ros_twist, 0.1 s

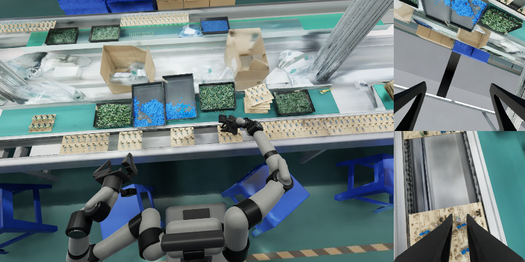R 547 -195 15, 12 61 -78, 98 -18 2, 19. L 279 256 376, 92 1 -39, -14 94 -32, 89. Camera 38 -25 1090, 43 -2 -90, -7 -100 -2

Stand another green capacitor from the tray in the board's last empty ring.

right_twist: {linear: {x: 0.002, y: 0.002, z: 0.004}, angular: {x: 0.00, y: 0.00, z: 0.00}}
right_gripper: {position: 0.020}
left_twist: {linear: {x: 0.000, y: 0.000, z: 0.000}, angular: {x: 0.00, y: 0.00, z: 0.00}}
left_gripper: {position: 0.089}
